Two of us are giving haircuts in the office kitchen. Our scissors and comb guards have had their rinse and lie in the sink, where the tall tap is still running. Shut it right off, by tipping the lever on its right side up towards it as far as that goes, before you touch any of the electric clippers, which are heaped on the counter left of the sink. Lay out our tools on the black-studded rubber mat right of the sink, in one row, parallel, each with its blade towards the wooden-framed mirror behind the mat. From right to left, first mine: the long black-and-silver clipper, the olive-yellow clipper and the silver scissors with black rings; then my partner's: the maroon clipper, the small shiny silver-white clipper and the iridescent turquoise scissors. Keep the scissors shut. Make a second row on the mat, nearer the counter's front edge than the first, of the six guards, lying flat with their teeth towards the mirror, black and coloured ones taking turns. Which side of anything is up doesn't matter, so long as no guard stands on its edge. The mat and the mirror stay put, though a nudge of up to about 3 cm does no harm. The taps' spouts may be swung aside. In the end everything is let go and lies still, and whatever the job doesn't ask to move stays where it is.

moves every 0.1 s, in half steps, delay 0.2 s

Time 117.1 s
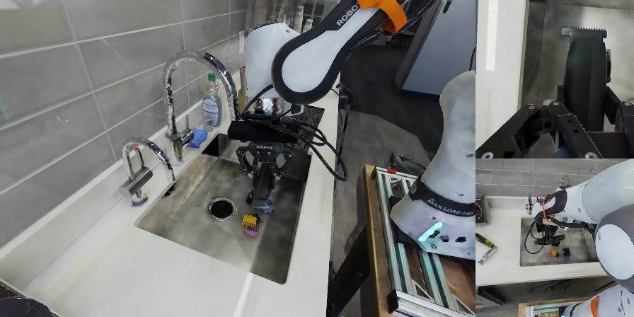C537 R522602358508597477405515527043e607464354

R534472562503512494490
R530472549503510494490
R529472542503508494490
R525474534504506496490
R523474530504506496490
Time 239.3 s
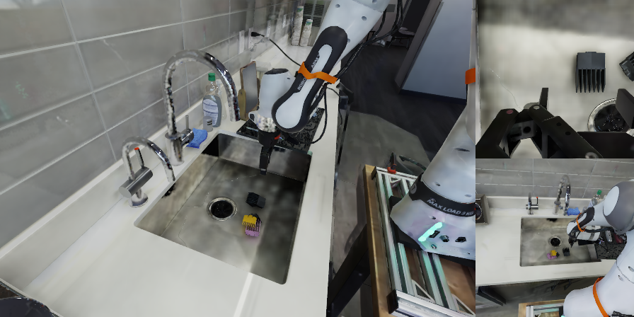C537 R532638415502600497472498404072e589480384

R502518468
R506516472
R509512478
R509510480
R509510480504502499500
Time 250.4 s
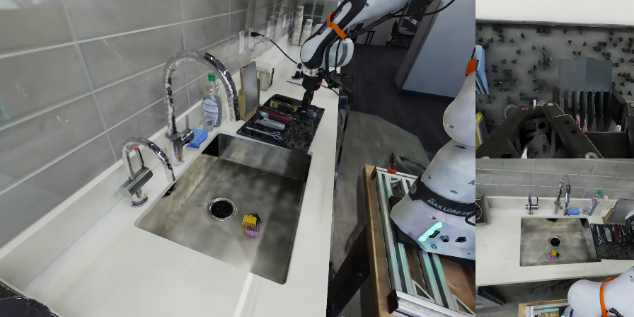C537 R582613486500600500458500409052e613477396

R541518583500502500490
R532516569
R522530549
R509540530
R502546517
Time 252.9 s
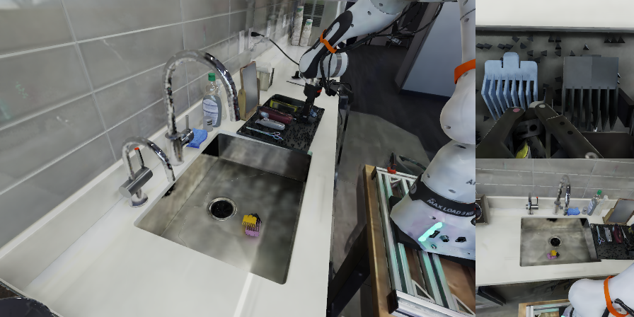C537 R589626500500600500456500410064e612489409

hold
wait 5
R501472499
R500444497
R482422467499488499500
R465408428499474499500
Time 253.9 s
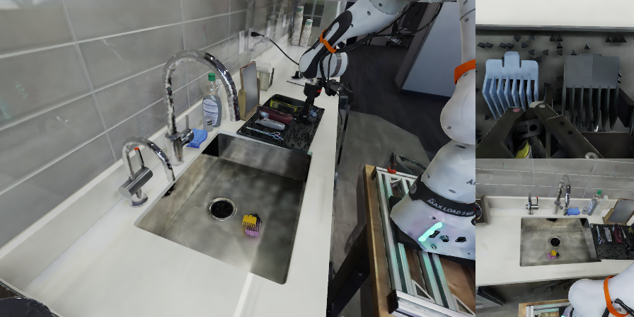C537 R589626501500600500456500410064e612488409

R454422403499466499500
R454444383497464497500
R460462377497462497500
R480478401497470497500
R481480408500470497500
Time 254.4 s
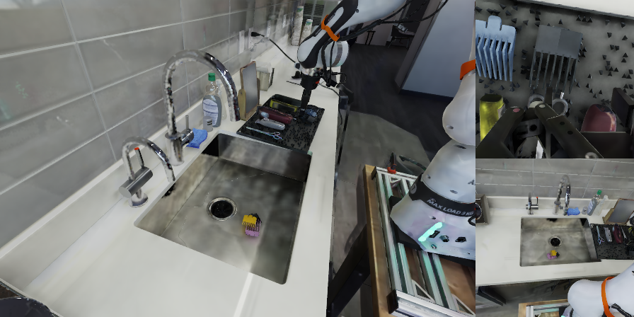C537 R580615493498600501471500404064e611481401

R479480409502470496500
R471478403503466497500
R475480419503472497500
R475478416503470497500
R475478413504468499500
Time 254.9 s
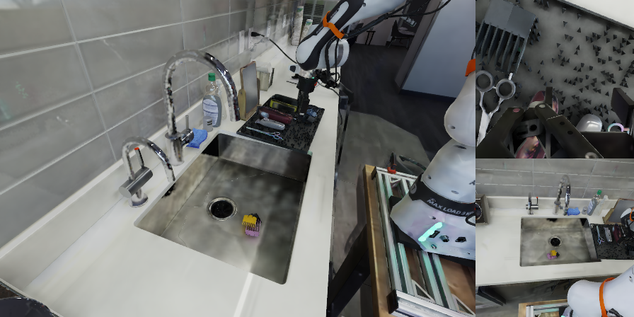C537 R573613478499600499489499401064e611475393

R471478406504464499500
R482482426504472499500
R481484422504470499500
R479486420504466499500
R476488417506464497500
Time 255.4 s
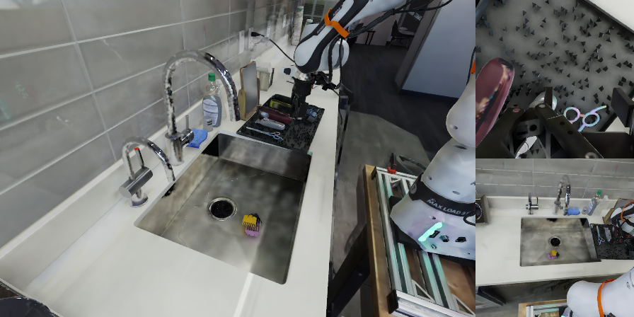C537 R565611465498600499507499400064e611471386

R472492410506458497500
R471494406506456497500
R479494417504460499500
R481500416504458499500
R481506416504454499500
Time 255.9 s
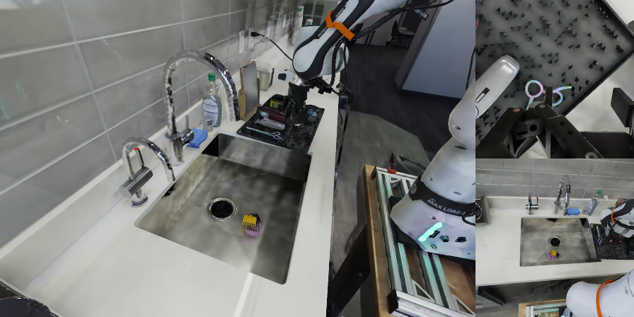C537 R558612451498600499530499405064e610469381

R487504432504462499500
R486512430507458499500
R486518428507452499500
R481526419507448499500
R476530412506446500500
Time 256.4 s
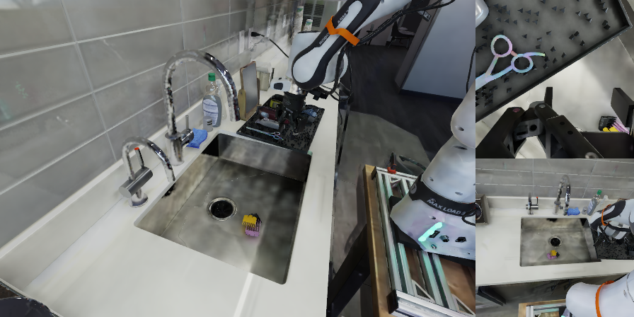C537 R552615438498600499553500415064e609468378

R483524430506458500500
R479526432503460500505
R475530433503462500505
R470532431503462500505
R465536423503464500500
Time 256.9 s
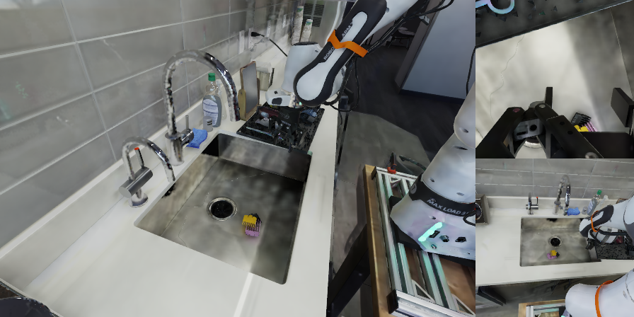C537 R547620425498600500574501433066e607468376

R461536419503464500500
R457536417503466500500
R466528433503474500500
R465528434501478499500
R462528434501482499500
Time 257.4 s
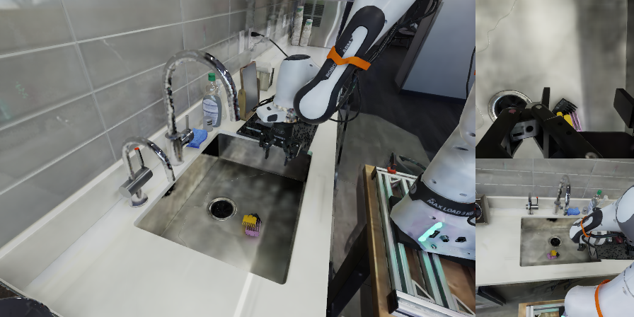C537 R540626412498600500587502451069e601471377

R453532428501480499500
R457526441503486500500
R453528442503488500500
R452530441503488500500
R449530438501488499500
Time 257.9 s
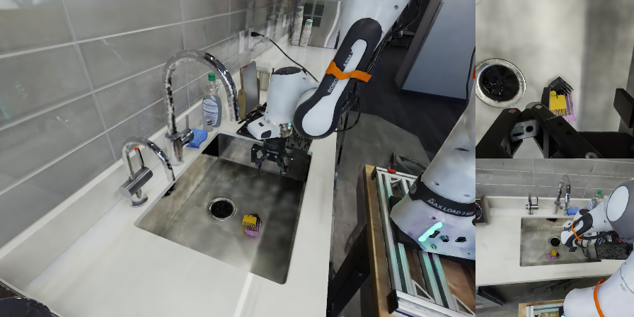C537 R533631399499600500593501464069e595473377

R454526447500490500500
R457524452500492500500
R463522461503494500500
R465520467503496500500
R471516470503496500500
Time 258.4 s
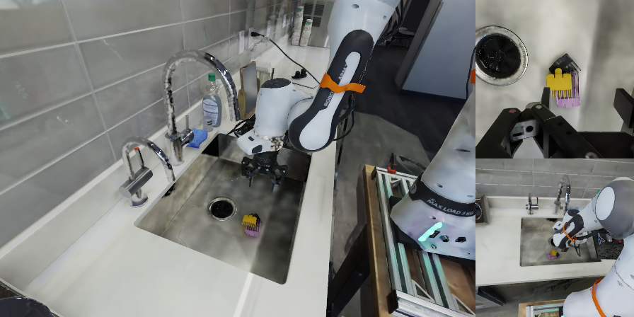C537 R525636388500600499596500471069e588477376

R474514475
R478510480
R482510484503498500500
R483508485
R485508484
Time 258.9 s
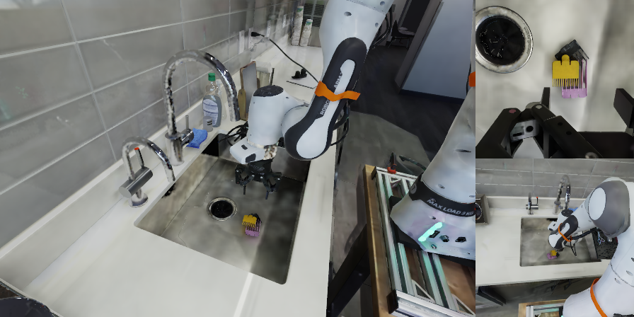C537 R521639383500600499597500474069e584479375

R485506484503498500500
R488506487
R490504493
R494502497
R496500498
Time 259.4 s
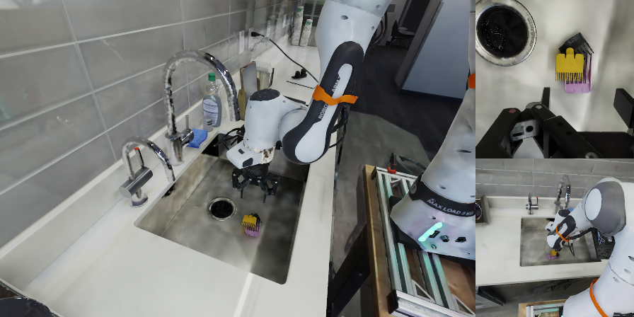C537 R519640380500600499597500476069e582481374

hold
hold
hold
hold
hold
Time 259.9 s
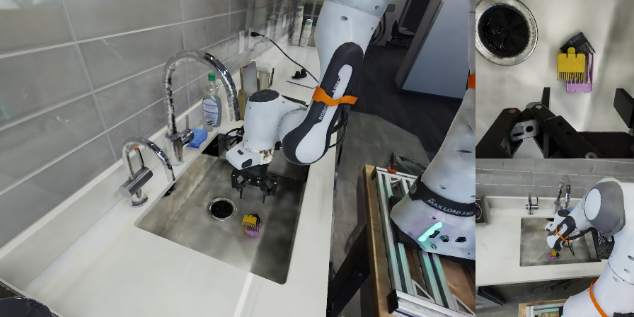C537 R518640380500600500597500476069e582481374

hold
hold
hold
R500526500
R501554499
R500580497499500499492
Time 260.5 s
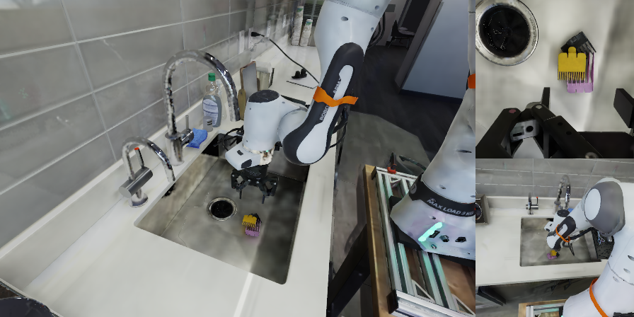C537 R518640380500600501597500476069e581482374

R496598496499500501492
R493582496497500503495
R490576498
R489564500
R490546501
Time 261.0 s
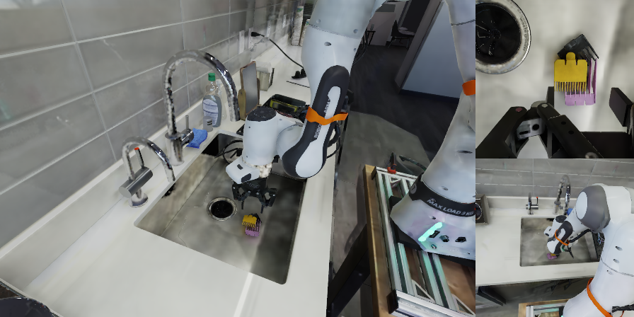C537 R520653379501600501597499476061e573489375

R490540501
R492536500
R492524500
R493524498
R493522498
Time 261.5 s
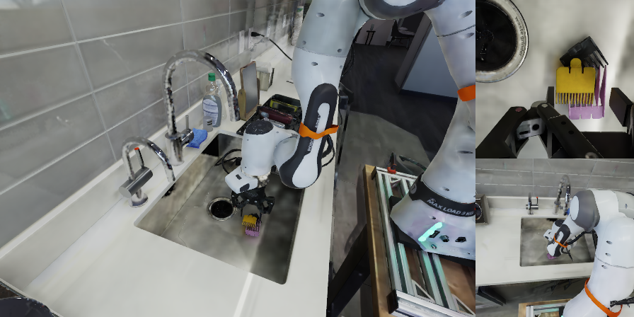C537 R519661380501600500597499476061e568496376

R493522498
R496516498
R496516498
R496518498
R496518498
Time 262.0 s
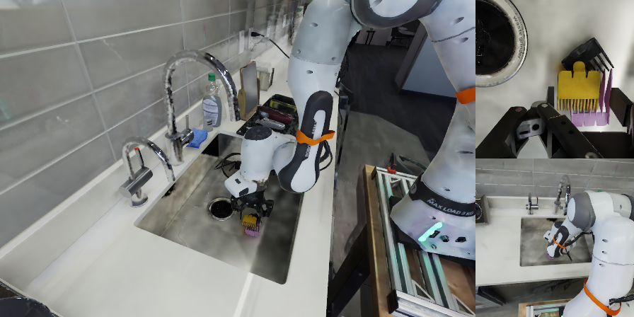C537 R519665380501600500597499476061e565500376

R496516498
R494512497
R494506497
R496502498
R496500498
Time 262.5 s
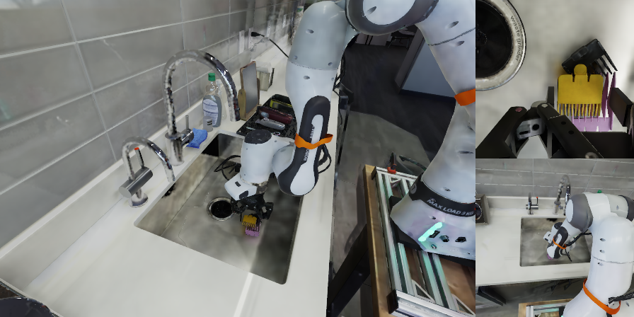C537 R519668380501600500597499476061e564502376

R496500498
hold
hold
hold
hold
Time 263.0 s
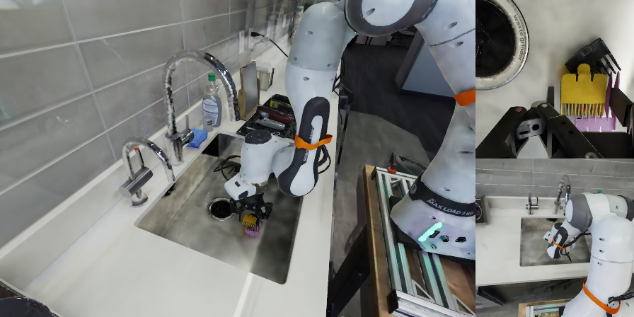C537 R518668379500600500597500476061e564502376

R503498500500500500460
R503498500500500500460
R503498500500500500460
R503498500500500500460
R503500500500500500460
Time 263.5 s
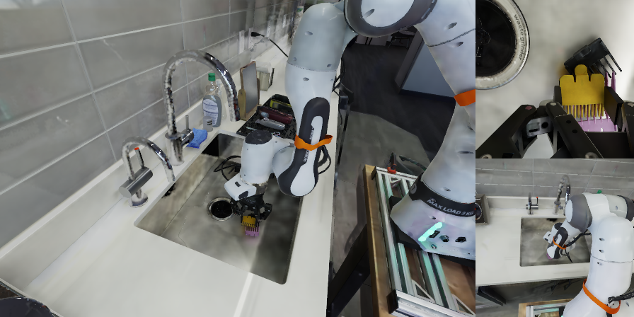C537 R518668379500600500597500476047e564503376

R503500500500500500460
R503500500500500500460
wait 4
R501476499
R503452500
R512420516499504499490
R522392532500506497490
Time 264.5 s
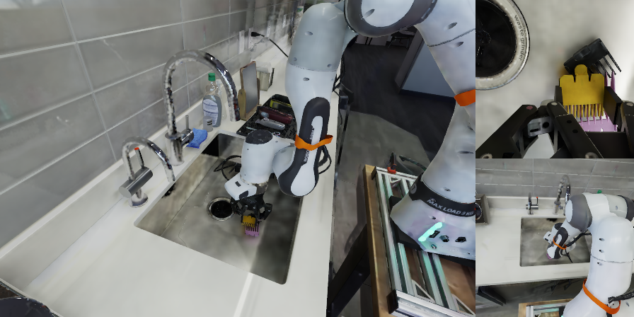C537 R518668380499600500597501476046e565501376

R544378563500512497490
R563374589500514497490
R577378604497518497490
R584384608497522497490
R583386606497528497490
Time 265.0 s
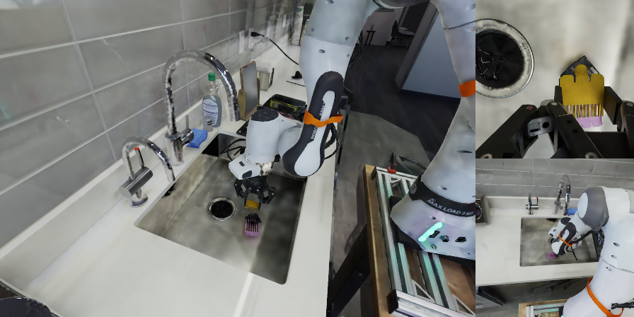C537 R522653389499600501595502469046e575490380

R581388602497534497490
R577390595497540497490
R576392594497544497490
R572398586497544497490
R568402582499544499490
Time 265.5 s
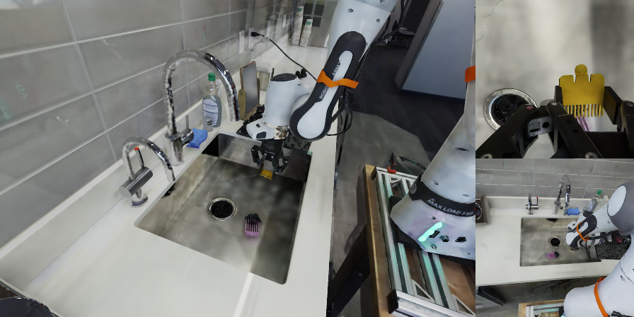C537 R535636411499600501585501447046e593478384

R547428549499528499490
R528452520497514500490
R513472496
R507482487
R506486489
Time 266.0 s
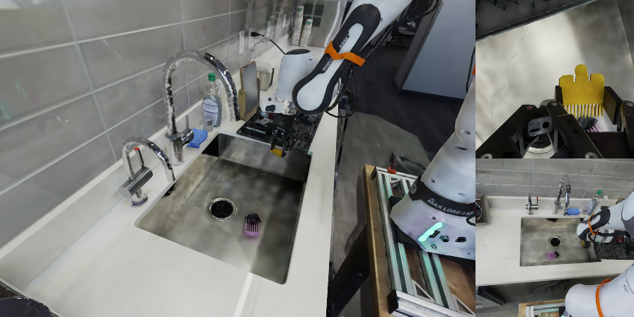C537 R544624425499600502571502429046e604471380

R504484493
R506484497
R503488500
R503492500
hold
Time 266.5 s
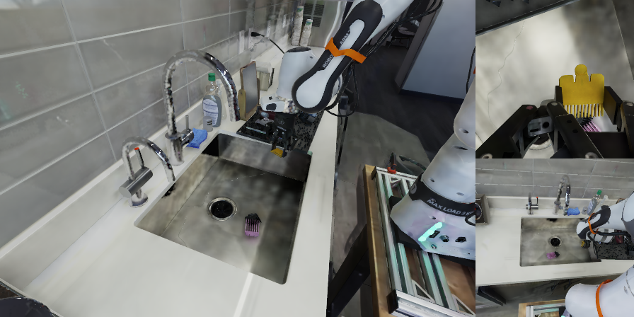C537 R544623423500600500571500429046e605470379

hold
hold
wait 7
R511494523500512500490
R523486544500526500490
R535476569500538500490
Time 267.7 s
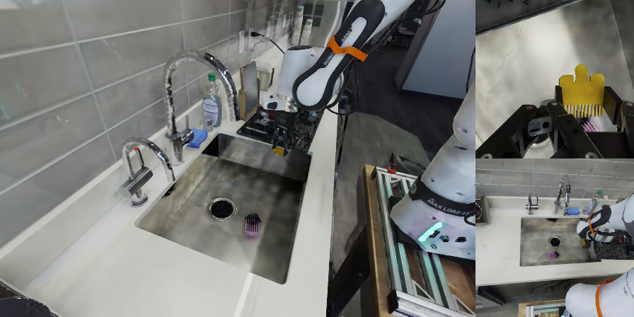C537 R545622423500600500571500430046e606469378

R545468584501546501490
R535468572503540500490
R537470570503542500490
R537470570501544499490
R528476559500538500490
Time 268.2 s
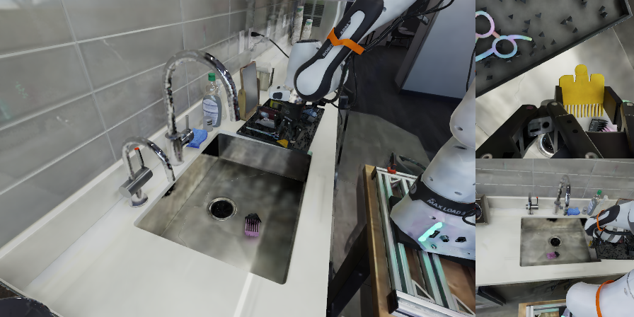C537 R552619434498600500555501417046e608469379

R534478567500542500490
R537482573500546500490
R531486562500540500490
R535490569500542500490
R535494574499546501490
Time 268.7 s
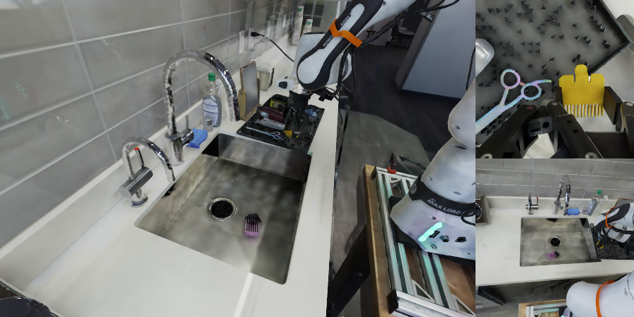C537 R558615446498600501534502406046e611468380

R527498563497538500490
R532504571497540500490
R534508579497546500490
R527510566499538499490
R531512573497542500490
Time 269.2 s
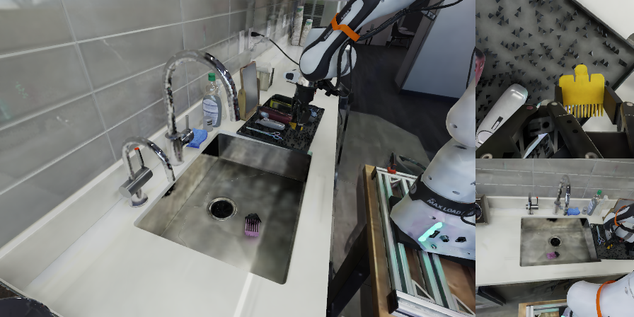C537 R566613457496600502511502401046e613469382

R534512579497546500490
R527512568497538500490
R531512576497540500490
R535512580497544500490
R528512567497538500490
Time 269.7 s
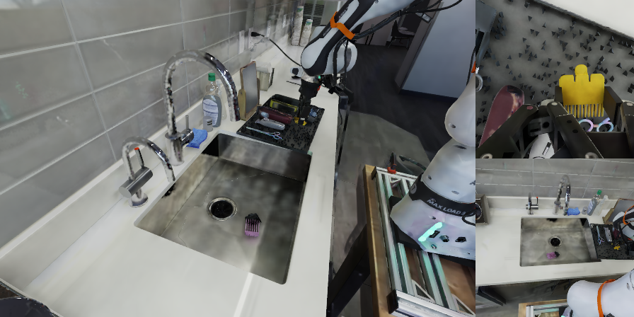C537 R572613468496600502487502401046e613471387

R532520574497540500490
R531526573497540500490
R525528564496534498490
R517542547497524497490
R508552531497516497490
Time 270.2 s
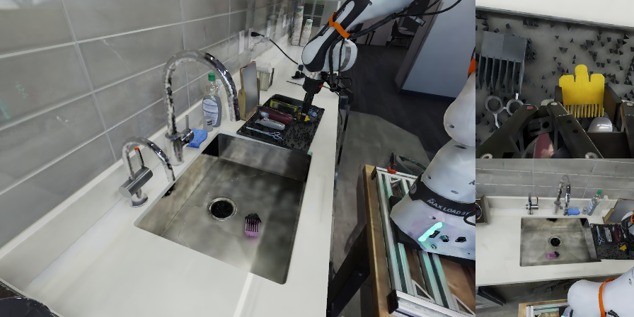C537 R578613480494600503465501406046e613474392

R501556518499510499490
R500552517500508497490
R500542520501506499490
R497534520501506499490
R497530520503506500490
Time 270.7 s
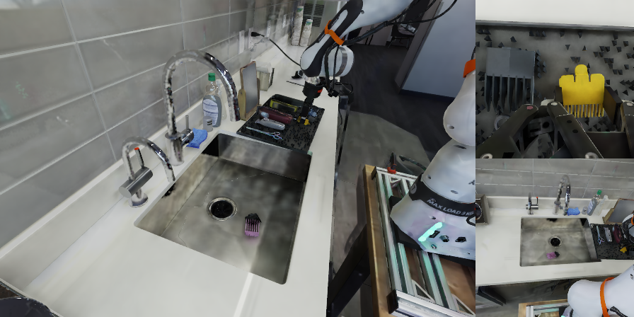C537 R580620482495600501459499409046e612478397

R498530518504506499490
R498526518
R498528516
R498528516
R498526516
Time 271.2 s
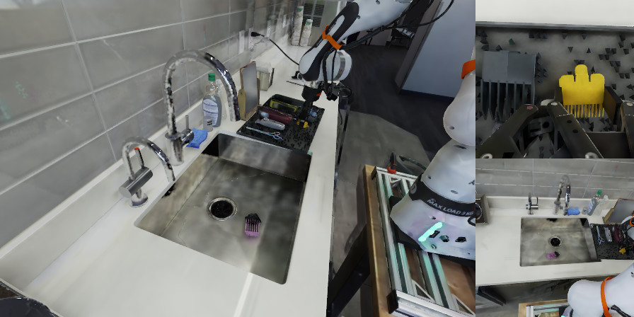C537 R580623483495600501458499409046e611480400

R495522515
R495518515
R495514515501504499514
R495512515501504499512
R497512514501504499512
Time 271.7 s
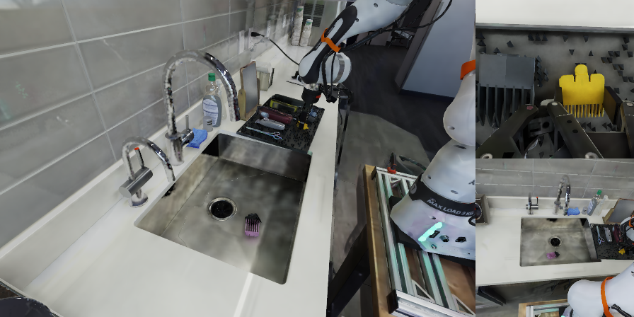C537 R581625483495600501458499409046e610481401

R497512511501504499505
R498510510
R500506506
hold
hold
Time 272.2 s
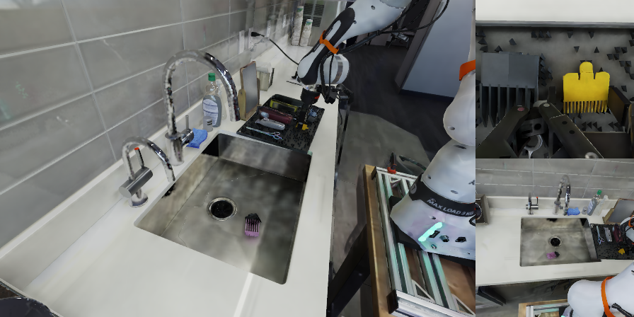C537 R580627484495600502456499410058e610482402

R503496500
R504496499
R504498499
R504498499
R503498497
